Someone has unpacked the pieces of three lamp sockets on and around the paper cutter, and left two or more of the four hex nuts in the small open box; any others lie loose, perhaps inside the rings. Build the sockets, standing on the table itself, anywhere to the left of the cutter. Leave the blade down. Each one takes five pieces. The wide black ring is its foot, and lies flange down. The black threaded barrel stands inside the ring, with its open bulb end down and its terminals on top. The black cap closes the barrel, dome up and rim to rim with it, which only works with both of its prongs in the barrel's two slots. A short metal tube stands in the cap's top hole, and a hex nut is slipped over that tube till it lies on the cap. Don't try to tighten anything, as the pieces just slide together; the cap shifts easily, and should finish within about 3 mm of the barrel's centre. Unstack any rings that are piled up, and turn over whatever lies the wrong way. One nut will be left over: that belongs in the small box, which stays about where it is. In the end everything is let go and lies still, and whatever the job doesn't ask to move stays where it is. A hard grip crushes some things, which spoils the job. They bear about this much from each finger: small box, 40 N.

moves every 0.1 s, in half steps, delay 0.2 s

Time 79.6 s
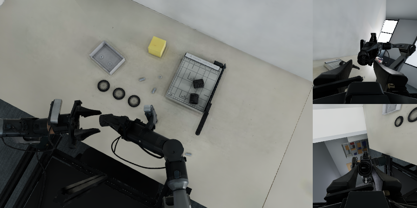C579 R462698278413526543515595472037 L456701278599486508503471404056

L517488503
L517486503
L516488501
L514490499
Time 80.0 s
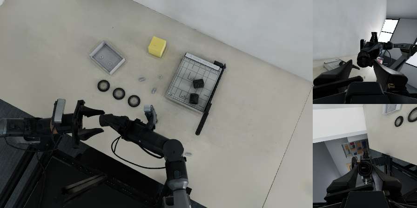C579 R462698278413526543515595472037 L459701278599487508504471404056

L508490500
L504488501
L502486502500500498468
L502486500500500498468
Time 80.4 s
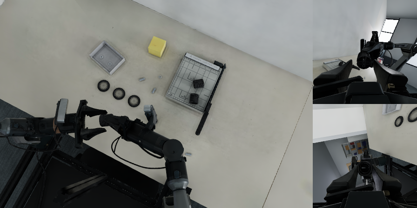C579 R462698278413526543515595472037 L460701278599487508504471404056

L502490500500502498482
L502494502500500500489
L502492502500500500490
L502494500500500500489
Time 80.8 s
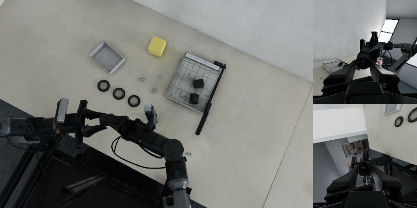C579 R462698278414526543514595472037 L460700278599487507503471404035

hold
hold
hold
hold
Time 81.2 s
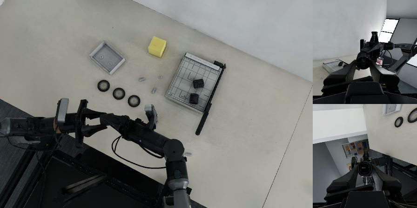C579 R463698278414526543514595472037 L461700278599487508504471404035

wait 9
R497502496500500500516
R499500496500500500516
R500500498500500500511
R507500505 L498504500
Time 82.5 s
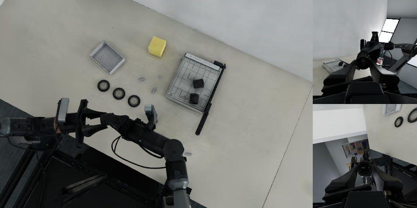C579 R461698277413526541515595472050 L461700278599487508504470405035

R509502504 L498506500
R509500504 L498506500
R507500505 L498504500
R517500491498498498500 L486516501503500506490
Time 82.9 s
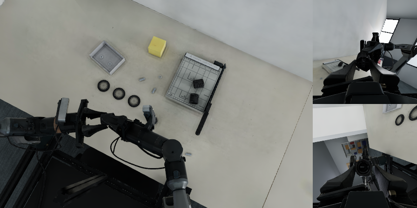C579 R462699278413526542515595472051 L461699278599487508503470405035

R528502476497492494500 L476530501507498513490
R544516483497494484500 L480536502518496519490
R554530496497498476500 L491534504529496523490
R558544515498502470500 L506532509533496524490
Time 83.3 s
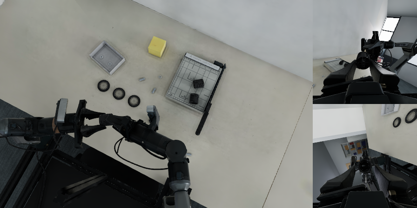C579 R466699276413529541518594471051 L459703278599492508505474404035

R556552528498504466500 L517530513532496527490
R542546529496502470500 L520520510528496521490
R543554532496500468500 L523518512528498521490
R548558540496500466500 L527524515527498523490
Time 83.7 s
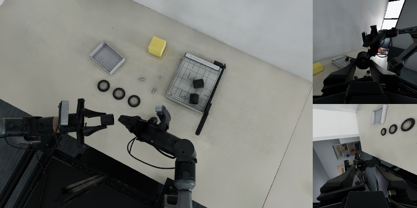C579 R475707278420544541534589470051 L460707279600503509509492401035

R548556540496502466500 L525526514523498522490
R552558539497500464500 L525526515525500524490
R559558542497500464500 L525528515527500525490
R559554540498500466500 L526526517525500524490
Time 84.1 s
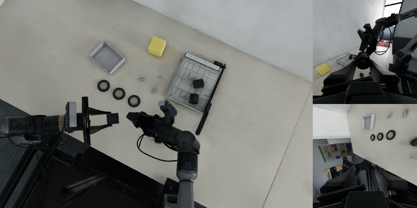C579 R482716282429559538550581469051 L463712281598514511510506401035

R562554539498500466500 L523528516527502525490
R566556538497500464500 L522530520525502526490
R564552539499498464500 L522532518523502526490
R568552538499498464500 L520530519525504524490
